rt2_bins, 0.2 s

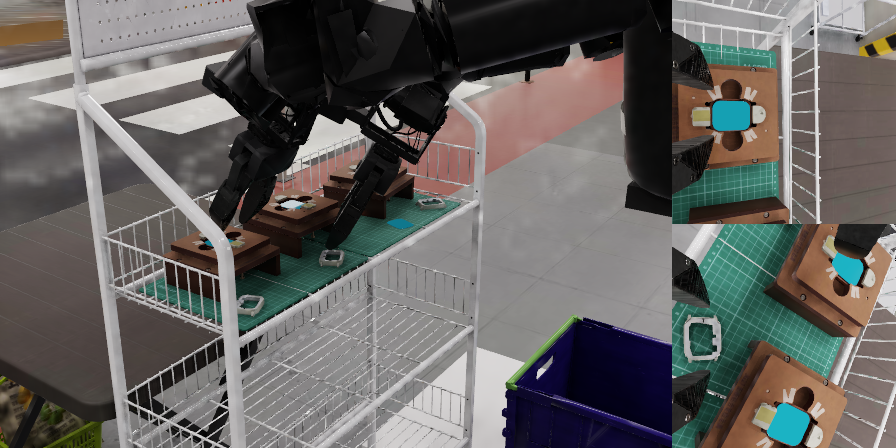R 535 1 77, 45 22 -87, 43 -90 0, 59. L 611 151 136, 47 -1 -88, -5 -100 -1, 43. Camera -200 1057 624, 53 -76 -38, -82 -57 0

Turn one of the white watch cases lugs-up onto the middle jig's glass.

0 128 128 124 128 127 132 98 128 128 128 128 128 128 139
